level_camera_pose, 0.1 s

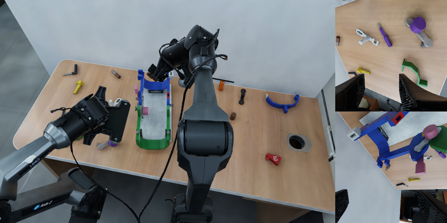R -20 568 571, -46 78 43, -55 14 -83, 90. L -211 646 427, -23 84 50, -23 45 -86, 45. Camera 807, 1 82 57, 100 -1 0
R495642393454578543445514417090 L447661357477584550477545414045

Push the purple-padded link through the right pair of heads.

R495642393454578543446514417091 L446663355476586546489544411045
